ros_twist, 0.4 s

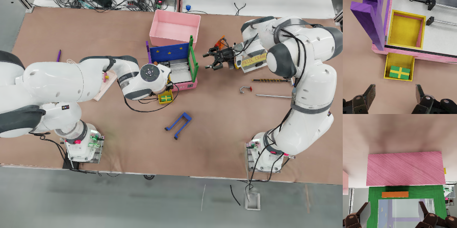R 473 -165 127, -16 92 -35, -99 -17 0, 76. L 233 79 169, 25 -7 -97, 35 -93 15, 65. Camera -207 10 1090, 32 1 -95, 5 -100 1

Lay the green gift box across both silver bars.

right_twist: {linear: {x: 0.000, y: 0.000, z: 0.000}, angular: {x: 0.00, y: 0.00, z: 0.00}}
right_gripper: {position: 0.076}
left_twist: {linear: {x: -0.020, y: -0.037, z: -0.089}, angular: {x: 0.31, y: -0.21, z: -0.31}}
left_gripper: {position: 0.066}
